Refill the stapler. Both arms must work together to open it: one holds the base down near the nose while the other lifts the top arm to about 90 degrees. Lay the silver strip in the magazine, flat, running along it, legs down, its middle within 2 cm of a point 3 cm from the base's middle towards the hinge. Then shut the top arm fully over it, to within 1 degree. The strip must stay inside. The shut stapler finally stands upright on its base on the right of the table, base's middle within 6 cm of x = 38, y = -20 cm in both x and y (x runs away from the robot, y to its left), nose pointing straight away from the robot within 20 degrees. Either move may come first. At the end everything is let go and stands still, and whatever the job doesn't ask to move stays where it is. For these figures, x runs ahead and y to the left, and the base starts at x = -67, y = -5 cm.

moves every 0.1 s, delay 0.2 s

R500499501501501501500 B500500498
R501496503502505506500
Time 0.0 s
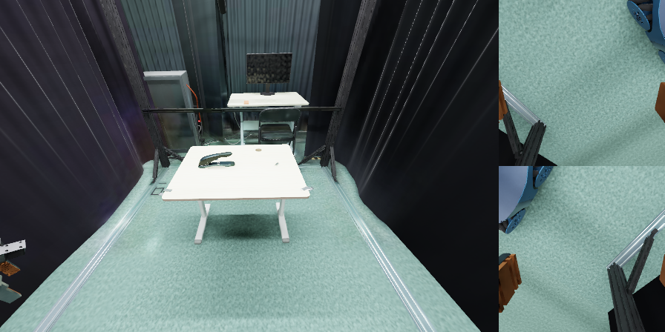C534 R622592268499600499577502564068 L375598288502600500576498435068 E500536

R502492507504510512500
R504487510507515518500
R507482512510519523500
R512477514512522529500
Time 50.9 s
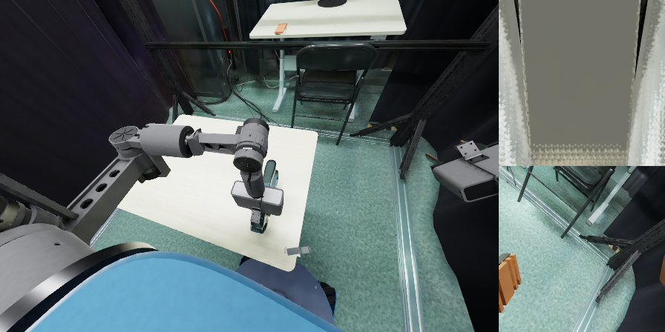C556 R619608322514548587586450514068 L490640296499600499405500530049 E527560

L501514501
L501514501
L500514500
L500514500
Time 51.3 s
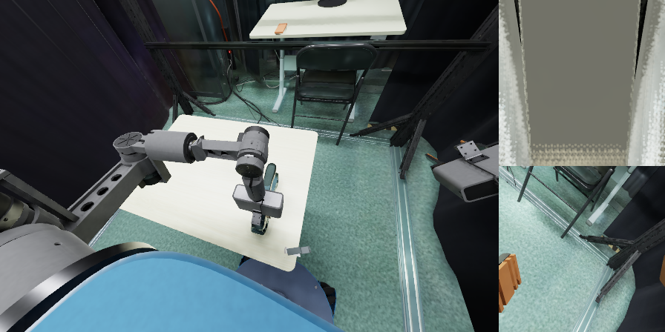C556 R619608322514548587586450514068 L490646296499600499405500530049 E527560

L500510500
L500506500
L500506500
L500504499
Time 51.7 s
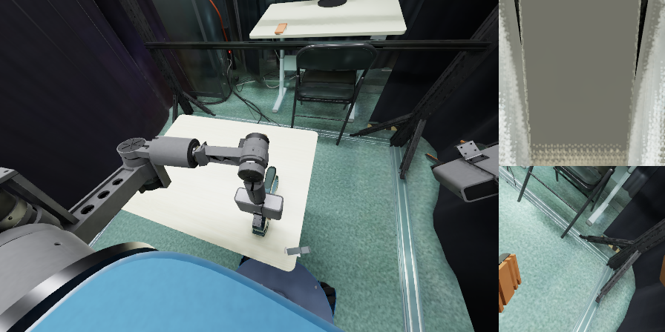C556 R619608322514548587586450514068 L490651296499600499405500530049 E527560

L500501500
L501500500500500500520
L501500500500500500520
L500500500500500500513
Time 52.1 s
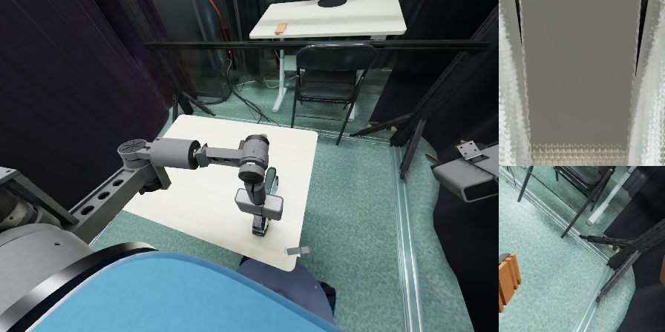C556 R619608322514548587586450514068 L490652296499600499405500530052 E527560

hold
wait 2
L500493500
L500488500
L500486500
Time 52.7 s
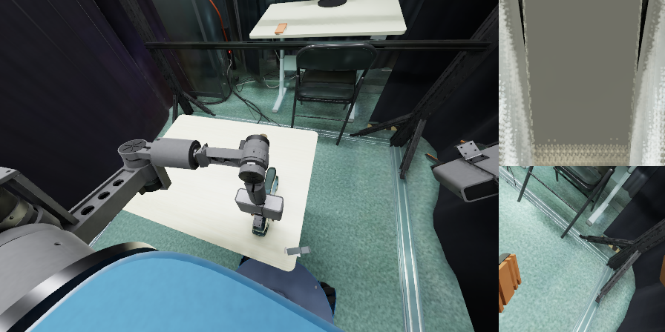C556 R619608322514548587586450514068 L490652296499600499405500530069 E527560

L500486500
L500486500
L500486501
L500486501
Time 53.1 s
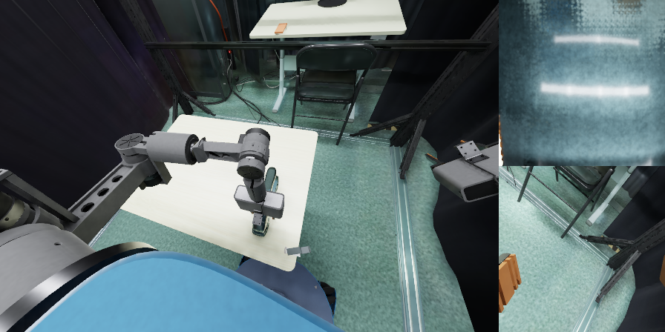C556 R619608322514548587586450514068 L491646296500600500405500530069 E527560

L500487500
L500487500
L500486500
L500486500
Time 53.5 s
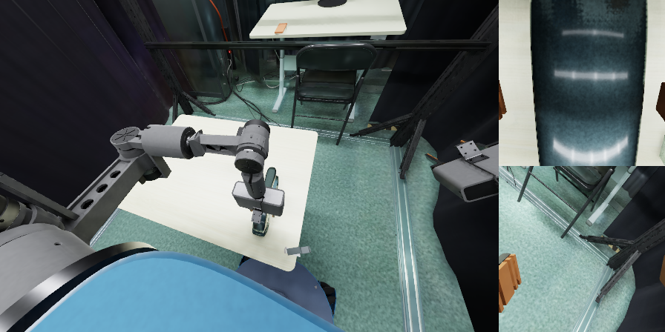C556 R619608322514548587586450514068 L491641296500600500405500530069 E527560

L500486500
L500486500
L500486500
L500486500
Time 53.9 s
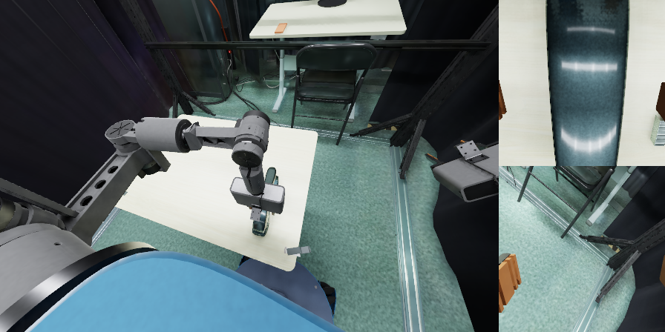C556 R619608322514548587586450514068 L491635296500600499405500530069 E527560

L500487500
L500493501500524500477
L500498500500547500477
L500500500500551500469
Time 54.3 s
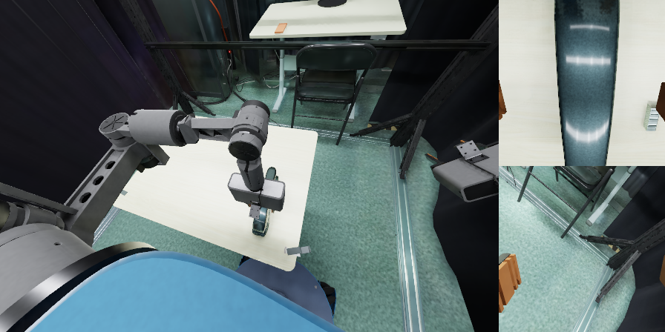C556 R619608322514548587586450514068 L491630296500600499405500530069 E527560

L500500500500551500474
L500500500500552500468
L500500500500552500475
L500500500500551500500
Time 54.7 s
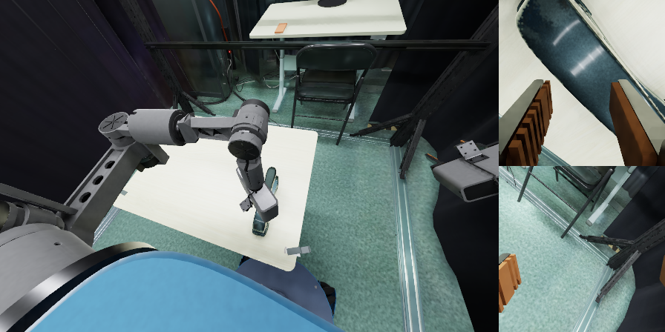C556 R619608322514548587586450514068 L491629296500600500463500593014 E527560

L500500500500552500500
L500500500500552500500
L500500500500551500500
L500500500500551500500
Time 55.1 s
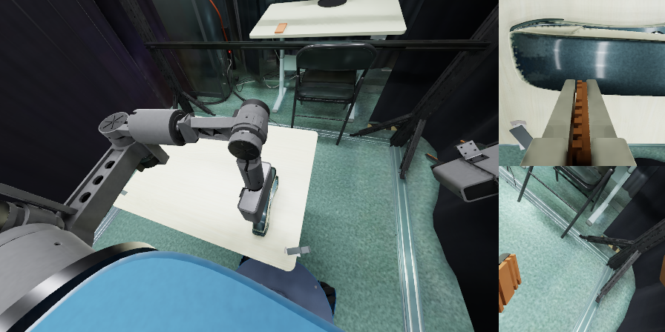C556 R619608322514548587586450514068 L491629296500600500543500590000 E527560

L500500500500552500500
L500500500500528500500
L500499500500504500500
hold
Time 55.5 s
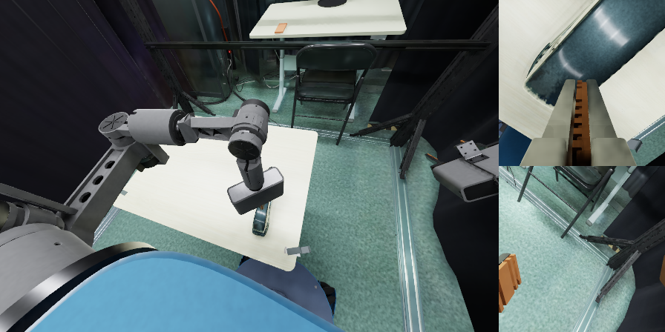C556 R619608322514548587586450514068 L491629296501600500592500540000 E527560

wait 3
L498502500498500500500
L493505499491498499500
L487508498483495497500
L484509499478493495500
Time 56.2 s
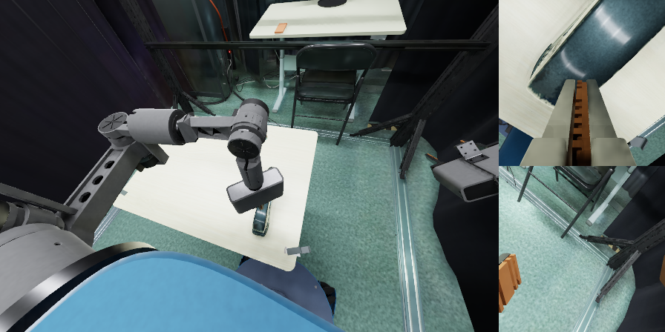C556 R619608322514548587586450514068 L490629296501600497593501537000 E527560

L483507502477490492500
L483505508477487489500
L484503513480485488500
L485501517485485489500
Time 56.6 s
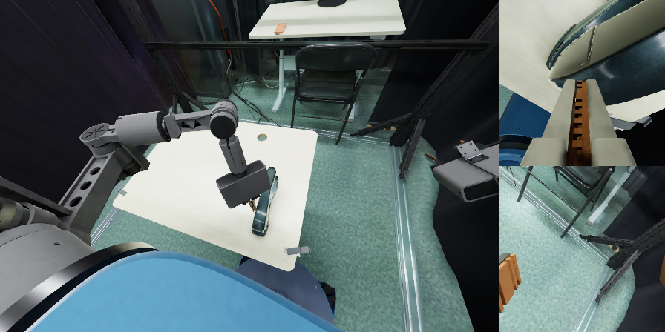C556 R619608322514548587586450514068 L483632296513593467589504546000 E527560

L488500516490488492500
L492500512494491495500
L497500505498497498500
hold
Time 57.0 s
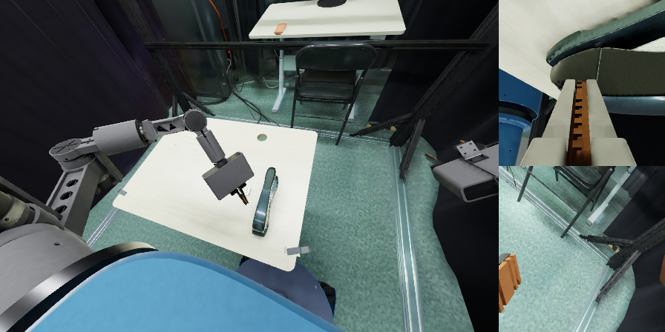C556 R619608323513548587585450514068 L478633302534582454579502561000 E527560

hold
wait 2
L506501503498497498500
L521503515494488492500
L533506533491477487500
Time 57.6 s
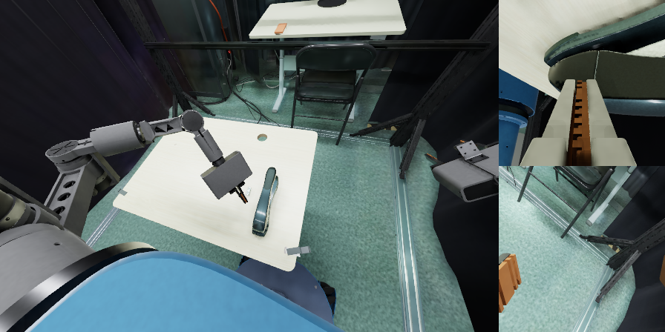C556 R619608322514548587586450514068 L478633303536581453578502563000 E527560

L534513553490470486500
L524520567492467489500
L510523566495470493500
L501517544498481496500
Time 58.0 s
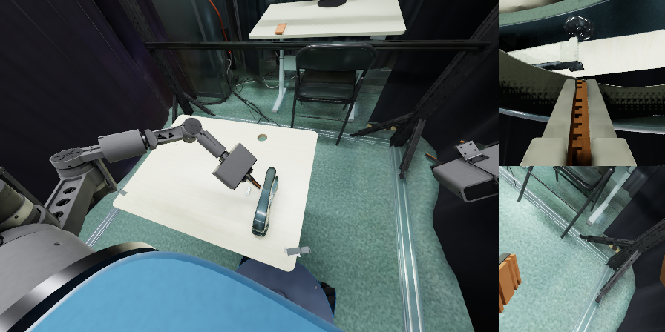C556 R619608322514548587586450514068 L489636316561568459557498582000 E527560

L499508518499492499500
L500501503
hold
hold
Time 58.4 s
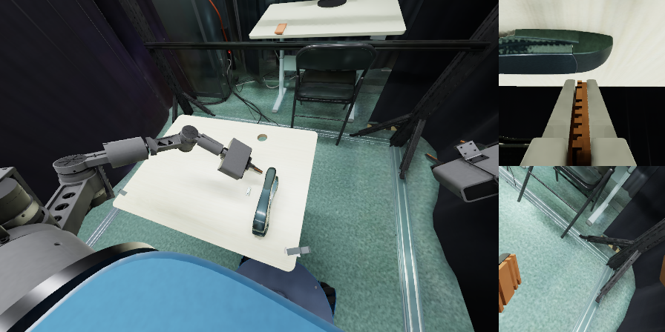C556 R619608322514548587586450514068 L491643336575562478529499596000 E527560

hold
R494504500499499502500
R476515501498496507500
R453529500496494515500
R431538498494492522500
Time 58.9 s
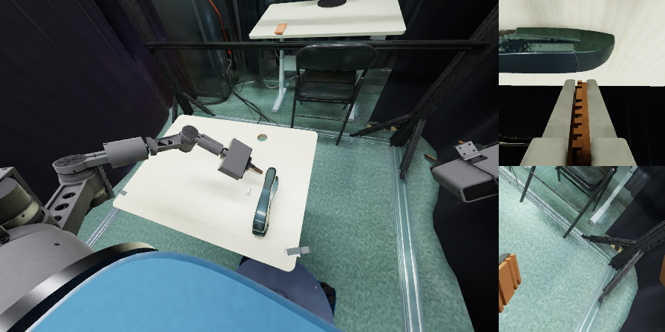C556 R617609322511549587587453516068 L492643336575562477529499596000 E527560

R411542495493491529500
R398540490493492535500
R390533486492494539500
R389522483491496542500
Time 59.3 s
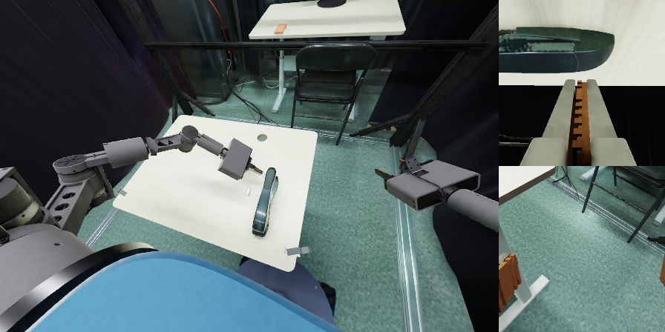C556 R585625321482555582595488529068 L492643336575562477529499596000 E527560

R394510484490499544500
R407501487490504544500
R419495490489508544500
R434493494488510541500
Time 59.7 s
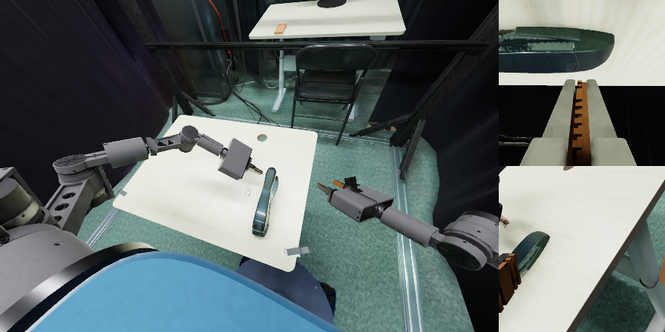C556 R540632314448542574581551529068 L492643336575562477529499596000 E527560

R448494498487513537500
R462498500487514532500
R474503500487514528500
R483504501490512520500
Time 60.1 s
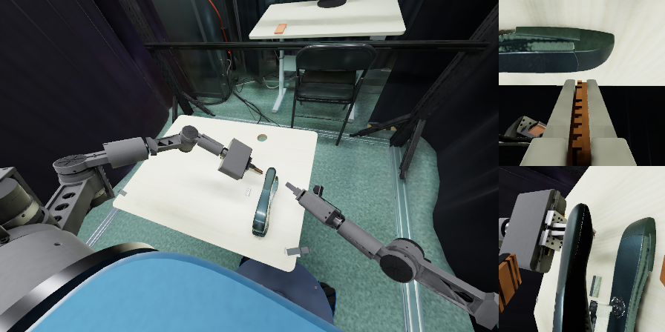C556 R515630313442522578541591505068 L492643336575562477529499596000 E527560

R488505501491509515500
R493504500495506509500
R498501500499502503500
R499500500
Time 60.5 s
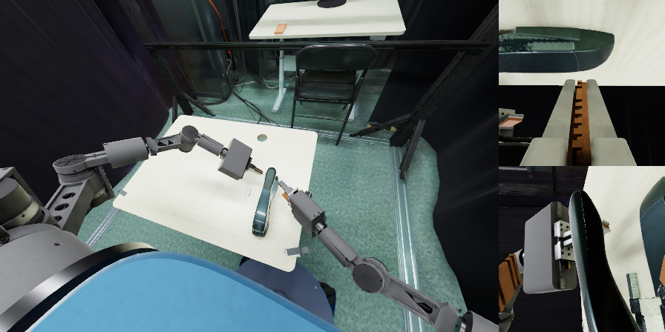C556 R508632313449519584514598487068 L492643336575562477529499596000 E527560

hold
hold
hold
R497501505499500500493 L504501498
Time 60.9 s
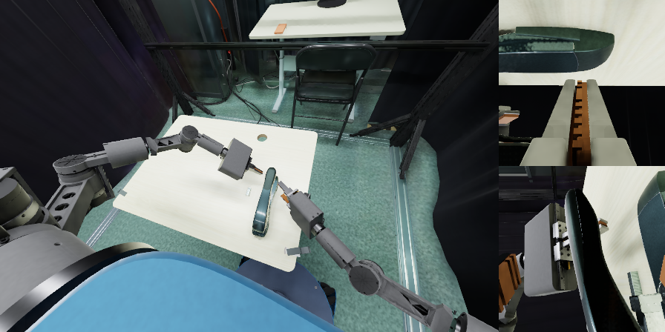C556 R508632313450519584512598485068 L492643336575562477529499596000 E527560

R495502510499500500493 L508503496
R493502512500500500486 L509504495
R493502511500500500486 L509504495
R494500507500500500493 L506503497
R495500507500500500493 L506503497
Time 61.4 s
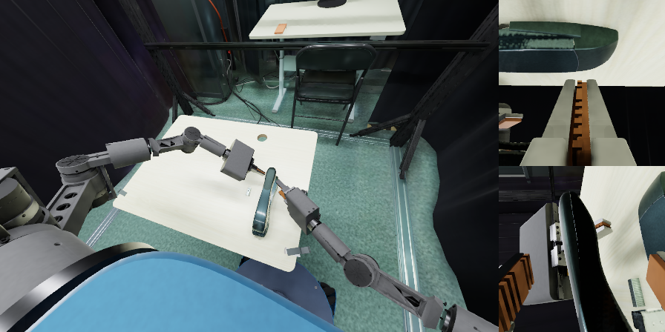C556 R506634316450520584512598484055 L494643335575562478529499596000 E527560

R495501508500500500494 L507503497
R495501508 L508503496
R495501507 L507503496500501500500
R496501506 L506502496
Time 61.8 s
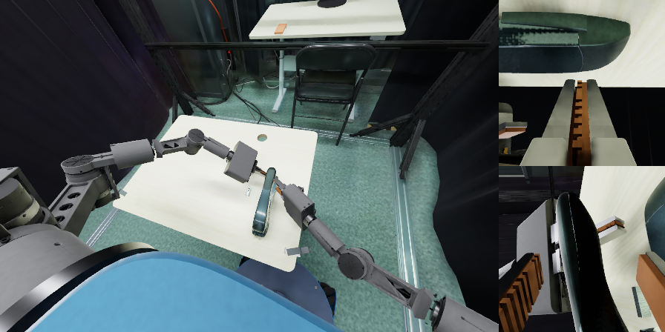C556 R504634320450520584511598484045 L497645333575562477529500596000 E527560

R497501505 L505501498
R497501504 L503502499
R497500504 L502503499
R497500505 L502502499
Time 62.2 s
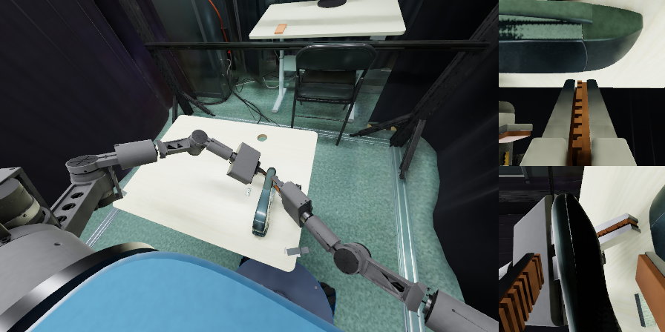C556 R502635322450520584511598484045 L499646332575562477530500595000 E527560

R497501505 L502502500
R497500504 L502502500
R498500503 L502501499
R498500503 L501501499
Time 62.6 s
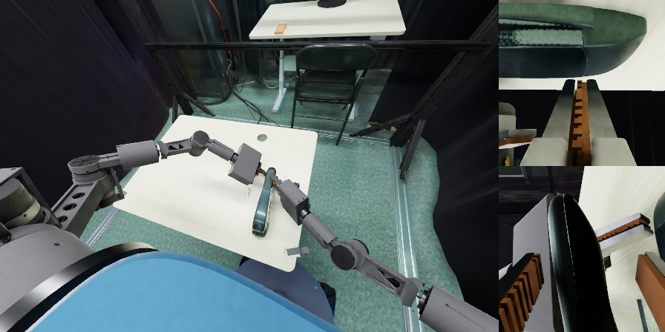C556 R501635324450520584511598484045 L500647332575562477530500595000 E527560

R498500502 L501501500
R498500502 L501501500
R499501502 L501501500
R499500502 L501501500
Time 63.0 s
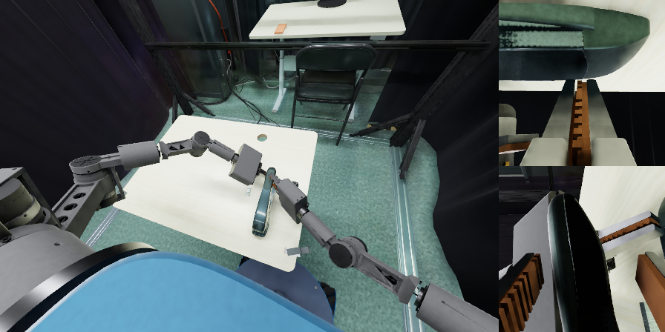C556 R500635325450520584512598484045 L501647332575562477530500595000 E527560

R499500502 L501501500
R498500502 L501501499
hold
R499500501500500500493 L500501500
